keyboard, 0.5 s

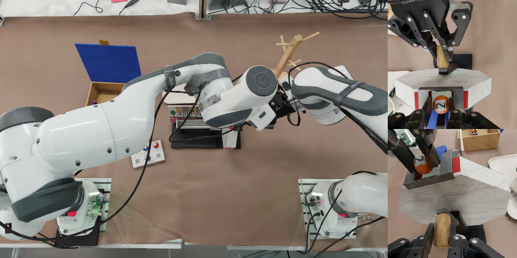R 209 841 325, -67 73 -12, 1 17 98, 23. L 132 767 311, 0 98 18, -2 18 -98, 25. Camera 1046, -1 95 32, 100 1 0

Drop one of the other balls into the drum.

R> x23 L> z14
